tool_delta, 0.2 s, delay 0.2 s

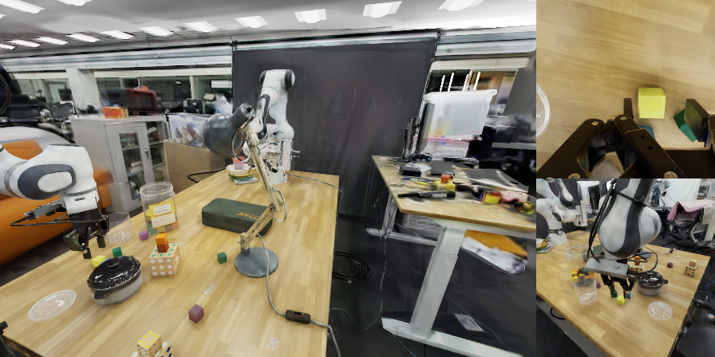R -558 459 602, -1 100 -1, 9 1 100, 51. Camera 515, 1 32 95, 100 -2 0

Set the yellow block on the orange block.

R498498534500500500501
